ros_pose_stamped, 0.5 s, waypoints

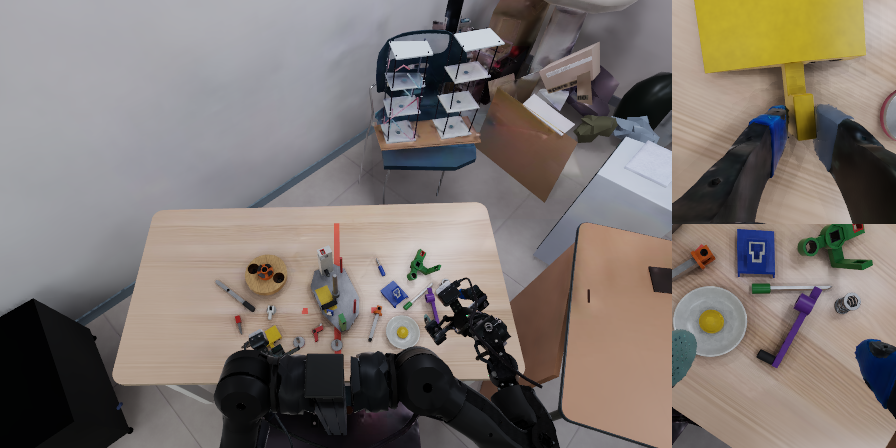R 220 -276 222, 59 25 -77, 57 -81 17, 93. L 165 181 19, 53 7 -84, 41 -89 18, 12. Camera -131 -18 1224, 52 1 -86, -2 -100 -2
right_pose: {position: {x: 0.2195, y: -0.2759, z: 0.2225}, orientation: {x: -0.888, y: -0.309, z: -0.341, w: 0.024}}
right_gripper: {position: 0.0928}
left_pose: {position: {x: 0.1654, y: 0.1805, z: 0.0193}, orientation: {x: 0.932, y: 0.229, z: 0.279, w: 0.029}}
left_gripper: {position: 0.0124}

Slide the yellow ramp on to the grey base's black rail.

right_pose: {position: {x: 0.2196, y: -0.2762, z: 0.2223}, orientation: {x: -0.888, y: -0.308, z: -0.341, w: 0.024}}
left_pose: {position: {x: 0.1675, y: 0.1754, z: 0.0520}, orientation: {x: 0.933, y: 0.228, z: 0.278, w: 0.027}}
left_gripper: {position: 0.0000}
